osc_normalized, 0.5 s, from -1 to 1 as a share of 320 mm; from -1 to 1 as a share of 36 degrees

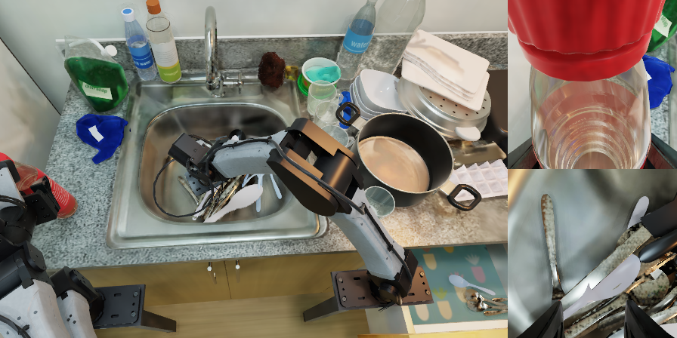R 320 81 -46, 36 15 -92, 46 -89 3, 40. L 215 409 161, 87 27 -40, 30 -95 1, 57. Camera -87 5 733, 48 -7 -87, -7 -100 4

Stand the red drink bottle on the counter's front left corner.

[0.048, 0.091, -0.136, -0.002, 0.013, 0.089, 0.18, 0.001, 0.000, -0.007, 0.004, -0.006, 0.002, 0.15]
